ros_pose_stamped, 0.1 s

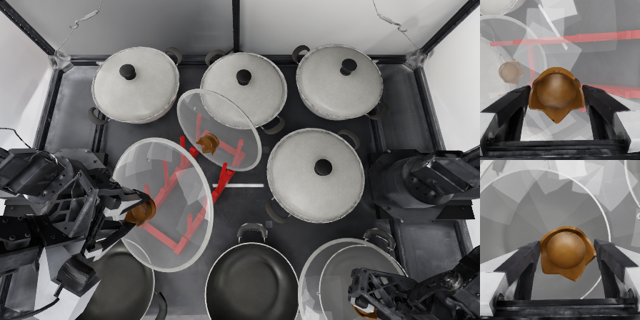R -263 -251 159, -30 17 -94, 47 88 1, 51. L -91 168 278, 24 -51 -83, -69 51 -51, 50. Camera -124 -4 691, 28 0 -96, 0 -100 0
right_pose: {position: {x: -0.2633, y: -0.2505, z: 0.1594}, orientation: {x: -0.238, y: -0.955, z: -0.045, w: 0.169}}
right_gripper: {position: 0.0508}
left_pose: {position: {x: -0.0915, y: 0.1677, z: 0.2784}, orientation: {x: -0.399, y: 0.868, z: -0.294, w: 0.002}}
left_gripper: {position: 0.0499}

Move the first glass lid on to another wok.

right_pose: {position: {x: -0.2661, y: -0.2592, z: 0.1486}, orientation: {x: -0.238, y: -0.956, z: -0.045, w: 0.167}}
right_gripper: {position: 0.0302}
left_pose: {position: {x: -0.1494, y: 0.2016, z: 0.2454}, orientation: {x: -0.343, y: 0.922, z: -0.176, w: -0.045}}
left_gripper: {position: 0.0304}
